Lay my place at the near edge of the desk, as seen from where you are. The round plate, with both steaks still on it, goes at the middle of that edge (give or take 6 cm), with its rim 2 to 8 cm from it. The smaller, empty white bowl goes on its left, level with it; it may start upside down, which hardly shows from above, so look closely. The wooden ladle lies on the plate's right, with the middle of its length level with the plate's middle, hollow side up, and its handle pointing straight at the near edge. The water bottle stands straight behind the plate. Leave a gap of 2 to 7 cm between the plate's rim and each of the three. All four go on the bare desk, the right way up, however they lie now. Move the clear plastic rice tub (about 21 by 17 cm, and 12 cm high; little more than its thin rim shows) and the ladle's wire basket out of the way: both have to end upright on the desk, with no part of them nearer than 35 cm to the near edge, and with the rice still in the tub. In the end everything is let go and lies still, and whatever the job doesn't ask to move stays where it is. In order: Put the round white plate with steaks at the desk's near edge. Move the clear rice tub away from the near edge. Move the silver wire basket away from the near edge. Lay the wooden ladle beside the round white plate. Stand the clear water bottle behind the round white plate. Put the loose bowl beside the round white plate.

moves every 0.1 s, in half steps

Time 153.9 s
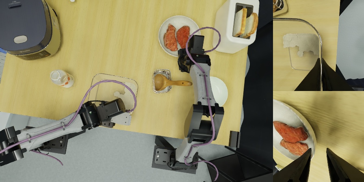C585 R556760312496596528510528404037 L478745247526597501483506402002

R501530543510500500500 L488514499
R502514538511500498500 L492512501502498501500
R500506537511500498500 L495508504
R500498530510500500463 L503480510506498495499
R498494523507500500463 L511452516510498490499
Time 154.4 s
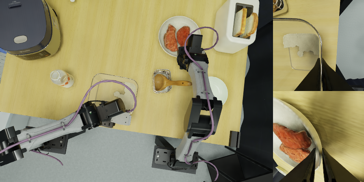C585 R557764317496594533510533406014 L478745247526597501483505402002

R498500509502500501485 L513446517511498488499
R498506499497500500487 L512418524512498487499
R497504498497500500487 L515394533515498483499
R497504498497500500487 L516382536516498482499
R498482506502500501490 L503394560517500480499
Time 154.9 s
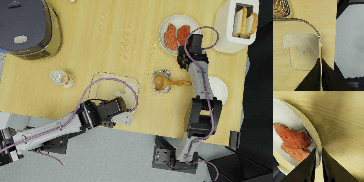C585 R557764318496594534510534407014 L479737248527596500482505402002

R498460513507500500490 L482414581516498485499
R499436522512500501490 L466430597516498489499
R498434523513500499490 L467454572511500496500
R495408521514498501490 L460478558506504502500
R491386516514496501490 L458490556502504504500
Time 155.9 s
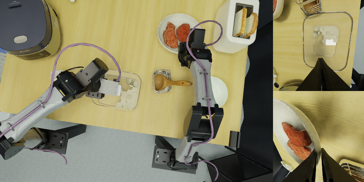C585 R554750317495595532512532406011 L470725279533594511486516402000

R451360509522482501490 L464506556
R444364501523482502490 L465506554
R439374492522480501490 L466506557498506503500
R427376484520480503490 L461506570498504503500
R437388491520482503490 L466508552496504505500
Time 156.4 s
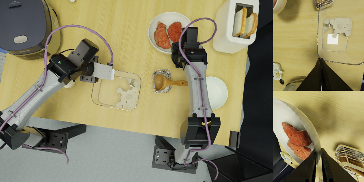C585 R544738313493594532521533408011 L464725294532594513486518403000

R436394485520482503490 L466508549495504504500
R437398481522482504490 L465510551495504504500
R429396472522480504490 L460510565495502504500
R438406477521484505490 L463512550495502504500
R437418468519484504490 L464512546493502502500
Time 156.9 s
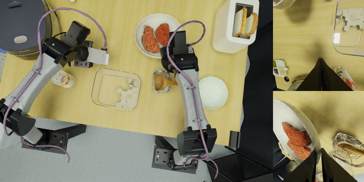C585 R532729307489594533530535411011 L458726308531594514486519403000

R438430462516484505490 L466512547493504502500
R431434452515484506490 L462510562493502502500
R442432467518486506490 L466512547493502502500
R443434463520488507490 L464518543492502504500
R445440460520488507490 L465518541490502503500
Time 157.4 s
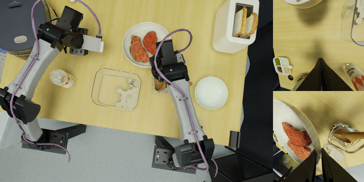C585 R522727297486594530539533414011 L453727321531594514485519403000

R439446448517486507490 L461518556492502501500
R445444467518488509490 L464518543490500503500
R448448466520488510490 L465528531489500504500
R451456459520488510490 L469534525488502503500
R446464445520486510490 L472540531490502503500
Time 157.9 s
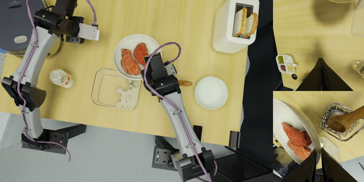C585 R513728284484595527547532417011 L448730334530594515485520403000

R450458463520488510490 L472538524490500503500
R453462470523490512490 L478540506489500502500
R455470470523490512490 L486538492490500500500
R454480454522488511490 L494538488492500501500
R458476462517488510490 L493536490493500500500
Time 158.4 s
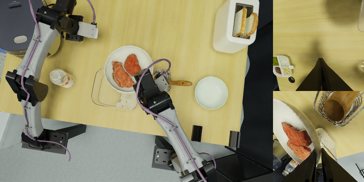C585 R505730273480593529552536423011 L446737336529595511485516403000

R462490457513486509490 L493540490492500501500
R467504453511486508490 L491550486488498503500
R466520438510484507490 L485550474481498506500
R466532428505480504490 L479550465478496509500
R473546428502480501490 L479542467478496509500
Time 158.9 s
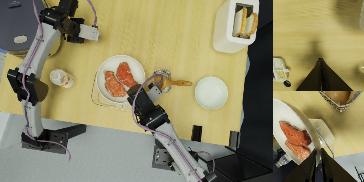C585 R499734264473590534557544430011 L445743335528596507484512402000

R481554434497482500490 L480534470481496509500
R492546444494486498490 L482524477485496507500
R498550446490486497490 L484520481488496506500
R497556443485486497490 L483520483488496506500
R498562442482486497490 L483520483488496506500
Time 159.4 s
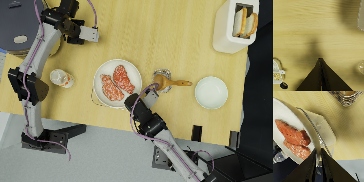C585 R496739261470586541559550437011 L445744333527596505484510402000

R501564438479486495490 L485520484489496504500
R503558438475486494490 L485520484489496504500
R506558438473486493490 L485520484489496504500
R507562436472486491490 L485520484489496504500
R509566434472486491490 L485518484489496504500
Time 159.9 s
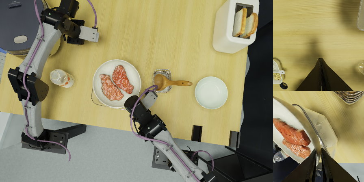C585 R495741261469584544559553439011 L445744333527596505484509402000

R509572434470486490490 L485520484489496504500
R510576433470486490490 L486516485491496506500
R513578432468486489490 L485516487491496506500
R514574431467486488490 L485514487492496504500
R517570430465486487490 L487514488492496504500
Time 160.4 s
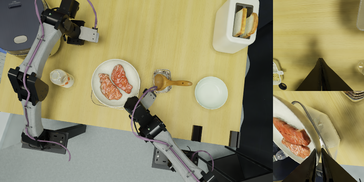C585 R494742262466582546558557441011 L444745333526596504484508402000

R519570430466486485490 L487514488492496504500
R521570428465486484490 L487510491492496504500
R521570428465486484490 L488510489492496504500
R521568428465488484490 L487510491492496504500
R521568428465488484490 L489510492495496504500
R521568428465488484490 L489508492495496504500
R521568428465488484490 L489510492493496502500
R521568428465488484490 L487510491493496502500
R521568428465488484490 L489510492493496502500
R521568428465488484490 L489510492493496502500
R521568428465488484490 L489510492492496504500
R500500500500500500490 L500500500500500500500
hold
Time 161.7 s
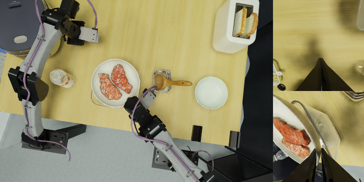C585 R493742262465582546558557442011 L444746333526597503484508402000

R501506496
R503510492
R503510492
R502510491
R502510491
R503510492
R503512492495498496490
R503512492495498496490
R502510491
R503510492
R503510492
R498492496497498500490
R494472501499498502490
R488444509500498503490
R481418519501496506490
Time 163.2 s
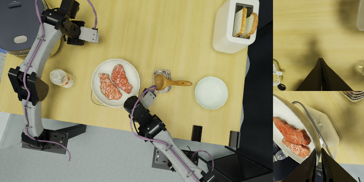C585 R494740262467584544559555440011 L444746333526597504484508402000

R477408525506496509490
R474402525498492506490
R478398523488490499490
R483396517479486492490
R491400506474484488490
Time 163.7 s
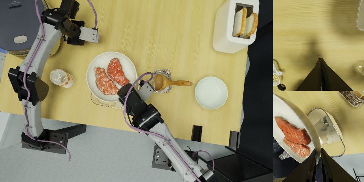C585 R490726267470589535562546436010 L444746333526597504484508402000

R515408496479494492490
R535414493488506496490
R558426498494516501490 L502496491500500500540
R569432511500524503490 L505492484498500499540
R576434521505528506490 L514476463498500499535
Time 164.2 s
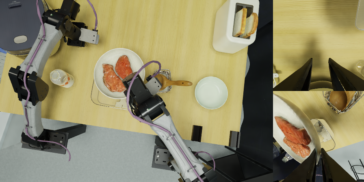C585 R500718268479595525559533426010 L443748331525597500484504401042

R577430527511530508490 L524452451504500495511
R576428529516530509490 L531430441506500492505
R576426531518528509490 L541420438508500489500
R577426534520528507490 L545426439509500487500
R577430537520528507490 L541438434504498488500
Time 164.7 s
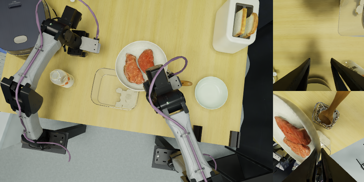C585 R517715273485595527542530415010 L447739318526597500483504402050

R574432535521528505490 L541448431502498487500
R573436532521528505490 L541448431502496487500
R561440528519520504490 L541450428502496487500
R550442527519516504490 L542448429502496487500
R525444521519508504490 L543452428502498487500
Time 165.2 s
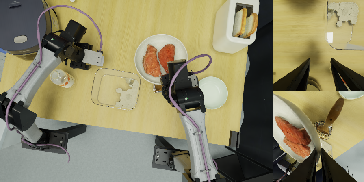C585 R532712277491595530527531409010 L453732302530595499483504401050

R508450516519500504490 L542456426502498487500
R498456513518498503490 L540462425502498487500
R496456512518498503490 L540464425501496486500
R493456512518496503490 L540466425501496486500
R495456514518496503490 L541470424501496486500
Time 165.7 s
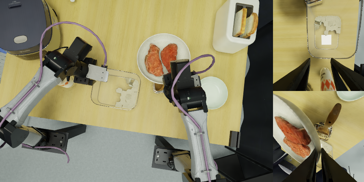C585 R533711277491595530525531409010 L459728286533594497483503402050

R497456515519498504490 L541474424501496486500
R497456515519498504490 L541476424501496486500
R495456514519496504490 L543480425502494484500
R495456514519496504490 L542482426502494484500
R494456515519496504490 L543486428502494484500
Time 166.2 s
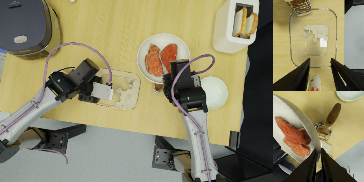C585 R533711277491595530525531409010 L465727269537593495482502402050

R494456515519496504490 L543486435502494484500
R494456515519496504490 L536488457502494487500
R494456515519496504490 L531490468502494487500
R494456515519496504490 L529492474504494488500
R493458512518496503490 L527494473503494490500
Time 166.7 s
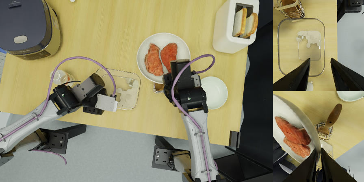C585 R532710277491594532526533409010 L470728258540591494483501402050

R494462511516498502490 L526490475506496489500
R496474509513498502490 L522488487506496489500
R498486506509498502490 L519490494507496490500
R498490506 L520492497506496492500
R496492505 L521496495506496492500
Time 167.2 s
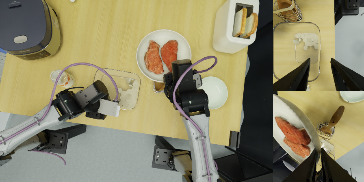C585 R532707278490593536526537411010 L472729254542591494483501401050

R498492503 L519498494506498492500
R498492503 L519500494506498492500
R498492503 L517496497506498492500
R498492503 L516490502506498492500
R498492503 L514488505506498492500
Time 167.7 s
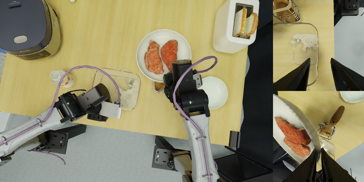C585 R532707278490593536526537411010 L473730253542591494484501401050

R498492503 L512488504506498492500
R498492503 L512488504506498492500
R499492504 L511488506506498492500
R498494503 L509488504506498495500
R498496503 L509488504506500495500
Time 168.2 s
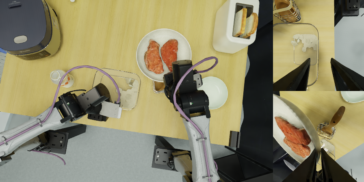C585 R532706278490592537526539412010 L474731253542590494484501401050

L510488503506500495500
L510488503505500494500
L510486503505500494500
L510488503505500494500
L510488503505500494500
L510488503505500494500
L510486503505500494500
L510486503505500494500
L509488504505500494500
L522506507506500492500
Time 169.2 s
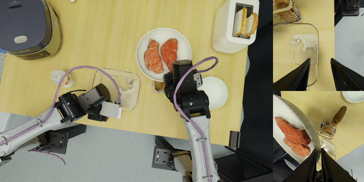C585 R532706279489592538526540412010 L474731253542590494484501401050

L536524512507502490500
L546548509506502492500
L551568508505502496500
L550570507
L544558508505498494500
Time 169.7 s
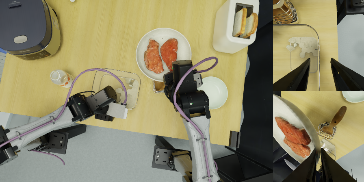C585 R532706279489592538526540412010 L480741253543590494482502402050

L538540508506498492500
L534530510506496492500
L528520509505498494460
L520516507502498497460
L514510505502498497470
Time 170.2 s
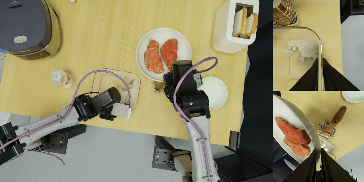C585 R532706279489592538526540412010 L483745253545589496483504402006

L511508506503498500490
L509508504
L508510503
L509506504501500498500
L514502505502500497499
L521470513508500489499
L530438520513502482499
L534400525515502479499
L537364527518502476499
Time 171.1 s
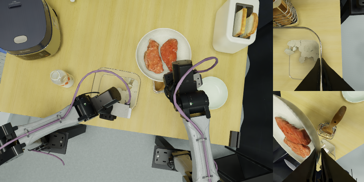C585 R532706279489592538526539412010 L483743253544590496483504402002

L531358553520502473499
L520366577521502471499
L504382595522502474499
L502408578520504480499
L500424577520506483499
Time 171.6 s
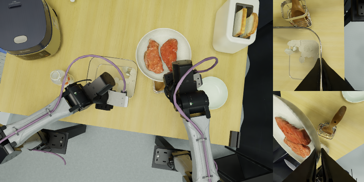C585 R532706279489592538526539412010 L481731265547588499488506401002

L503436580520510483499
L502442591519512481499
L510448584520510483499
L506452589522510484499
L506454589520512483499
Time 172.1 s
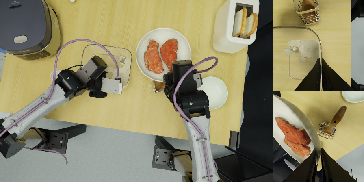C585 R532706279489592538526539412010 L475729277546589499488505401002

L504452600520512483499
L508452588521512481499
L505454588523510482499
L505454588522512484499
L502454598520512483499
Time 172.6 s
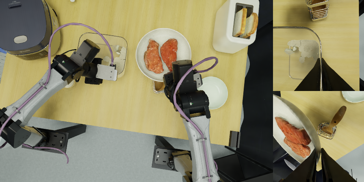C585 R532706279489592538526539412010 L470730290546589499488505401002

L498456610522510484499
L494458610522510484499
L492460606521512485499
L494462602521512485499
L492462601521512485499
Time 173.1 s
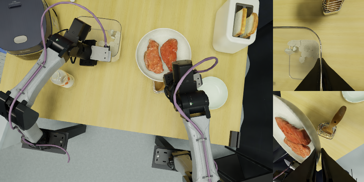C585 R532706279489592538526539412010 L464731309546589501489506401002

L492464598521512485499
L491464600521512485499
L489468599519512487499
L490472597519512487499
L494482582518512486499
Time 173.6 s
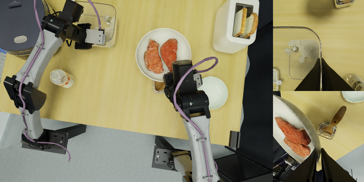C585 R532706279489592538526539412010 L458733326546589502490508401002

L497492568517512487499
L505496544515512486499
L515498531517510487499
L521496523516510485499
L523500522516510485499
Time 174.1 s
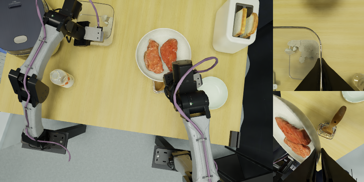C585 R532706279489592538526539412010 L455742329545589499489504401002

L521496523515508486499
L521492525515508486499
L519492524514508488499
L519494521513508489499
L517498517510506490499
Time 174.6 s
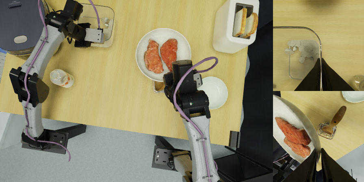C585 R532706279489592538526539412010 L455744329545589498488503401002

L514502515509506492499
L514502515509506492499
L510502507504504495499
L504504501500504497499
L503504500498502499499
L503504500
L503504500
L503504500
L503504500
L503504500
L503504500
L503504500
L503504500
L503504500
L503504500
L503502500
L503502500
L503504500
R485518487498496499490 L503496500498502499540
